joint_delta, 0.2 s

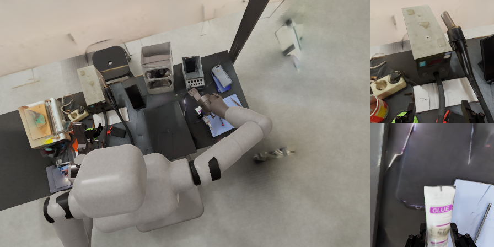R joints 47 62 -95 -85 84 44 -13, 303 -363 72, 0 0 -100, 33 -94 0, 35. L joints 37 15 2 -122 -9 30 1, 362 238 223, 81 -11 -58, -14 -99 -1, 70. Camera 1 -172 1449, 20 -5 -98, -25 -97 0

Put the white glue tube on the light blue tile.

R502521493533477487550485
